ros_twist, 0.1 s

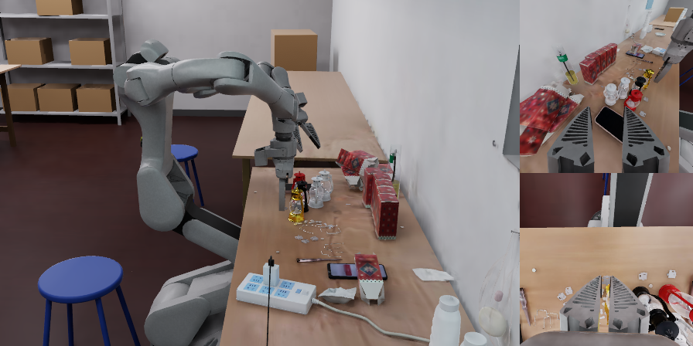R 430 -63 62, 0 0 -100, -3 100 0, 20. L 516 275 171, 42 -58 -70, -81 -59 0, 75. Camera 520 -1768 804, -9 93 -34, 100 10 0

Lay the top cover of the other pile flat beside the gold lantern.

right_twist: {linear: {x: -0.026, y: 0.059, z: -0.078}, angular: {x: -0.02, y: -0.01, z: -0.07}}
right_gripper: {position: 0.019}
left_twist: {linear: {x: 0.000, y: 0.000, z: 0.000}, angular: {x: 0.00, y: 0.00, z: 0.00}}
left_gripper: {position: 0.075}
